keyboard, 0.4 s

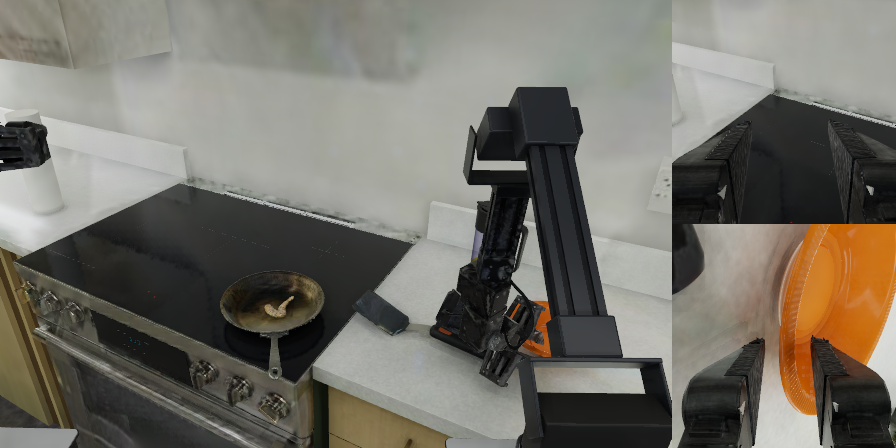R 349 610 688, 62 59 51, 45 -81 39, 27. L -391 188 608, -3 3 100, 100 0 3, 46. Camera 639, 0 46 89, 100 0 0

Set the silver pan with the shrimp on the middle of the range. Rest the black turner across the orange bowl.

R> a12 r12 s10 L> d16 f2 w19 k1 e2 l3 x1
